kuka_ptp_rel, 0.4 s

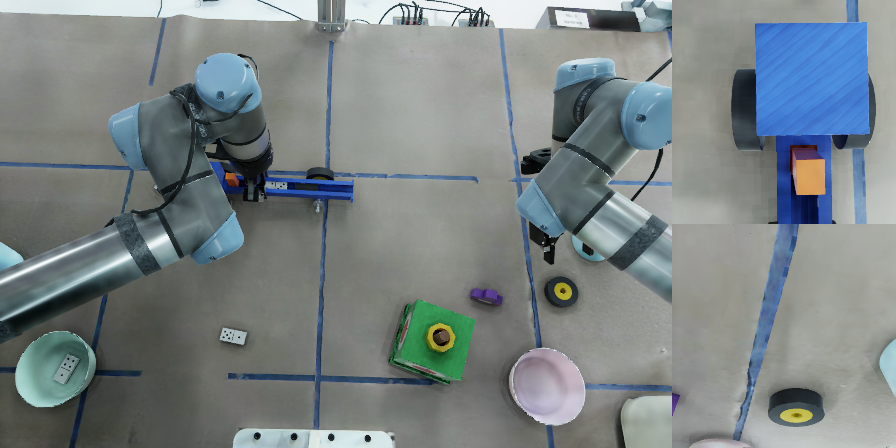R joints 51 -59 79 -135 137 -3, 419 -436 72, -69 -17 -70, 24 -97 0, 70. L joints -39 -138 -71 -100 -116 -151, 551 120 43, 0 0 -100, 100 -2 0, 33. Camera 195 -22 807, 35 0 -94, 2 -100 1

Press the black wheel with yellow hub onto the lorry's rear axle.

R: PTP_REL {A1 -1.56, A2 -2.12, A3 0.74, A4 2.96, A5 0.62, A6 2.14}
R: GRIP(69.5)
L: PTP_REL {A1 -0.04, A2 0.00, A3 -0.16, A4 0.18, A5 -0.02, A6 0.03}
L: GRIP(0.1)
